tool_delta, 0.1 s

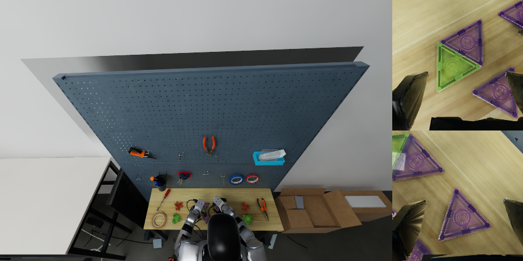R 115 1194 363, -39 78 49, 67 -13 73, 82. L -6 1185 322, 30 84 45, 86 -4 -51, 81. Camera 1237, -3 73 69, 100 4 0

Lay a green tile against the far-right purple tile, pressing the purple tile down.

R495509475505502492501 L509504501503500501501
